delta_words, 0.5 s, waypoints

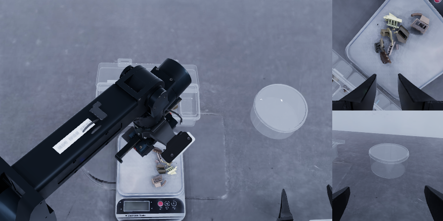R 308 781 225, -7 22 97, 100 -4 8, 88. L 2 793 340, 8 100 6, -70 9 -71, 23. Camera 892, 4 89 46, 100 -4 0

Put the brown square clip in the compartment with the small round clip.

L right 18 up 3 near 73 tipnear 3 cw 32 tipleft 6 close 1
